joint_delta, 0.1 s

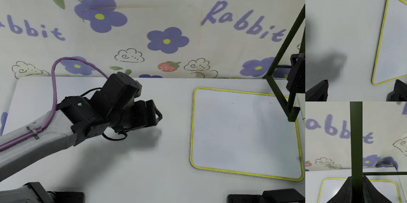R joints 6 58 69 -47 7 5, 305 -297 326, 82 -3 -58, -4 -100 0, 9. L joints -44 86 54 -26 15 -55, 233 24 121, 18 -54 -82, 6 -82 56, 74. Camera 53 -2 715, 37 2 -93, 1 -100 -2

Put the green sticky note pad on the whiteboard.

R500500500500500500491 L584403405388419572514
